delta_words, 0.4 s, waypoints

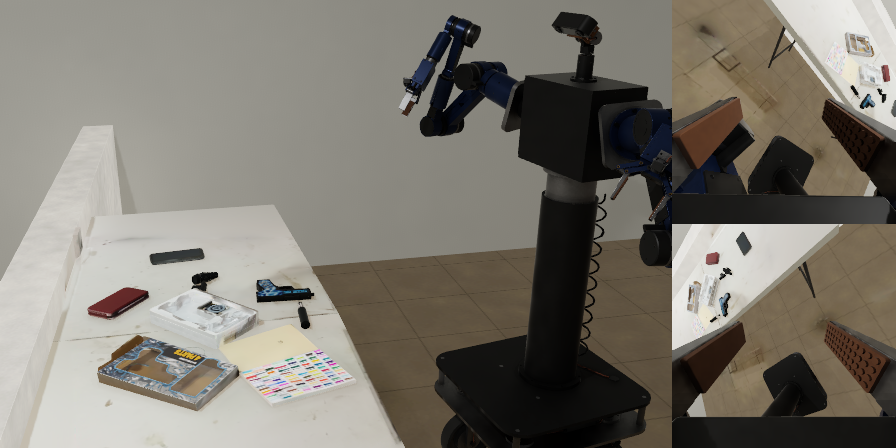R 220 469 2358, -49 83 -28, 20 41 89, 75. L 603 477 1394, -53 82 -22, -76 -35 55, 75. Base. Head -8 55. Camera 853, 0 34 94, 100 0 0

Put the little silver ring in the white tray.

R tipaway 0 L tipaway 0 B520500500 E500499
